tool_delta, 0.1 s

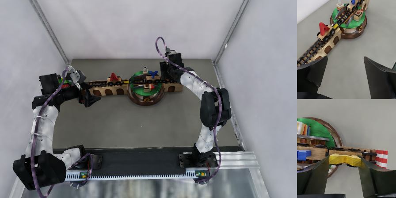R 131 744 665, -14 64 76, 98 -1 19, 61. L -262 648 460, 74 34 58, 62 -2 -78, 84. Camera 902, 1 84 54, 100 -2 0

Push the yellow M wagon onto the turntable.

R512488502499502503499 L500500500500500500501
